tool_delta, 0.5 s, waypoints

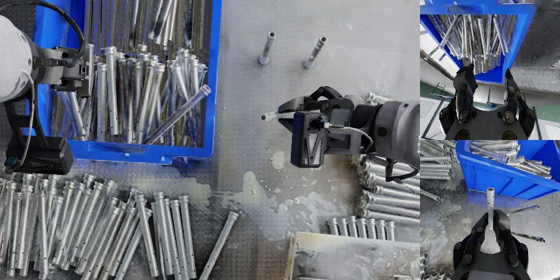R 109 866 174, -81 54 23, 6 -31 95, 10. L -188 743 205, 15 97 20, -99 14 6, 60. Camera 968, 0 99 16, 100 0 0

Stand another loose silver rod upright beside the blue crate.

R494522517482520524490 L500500500500500500501
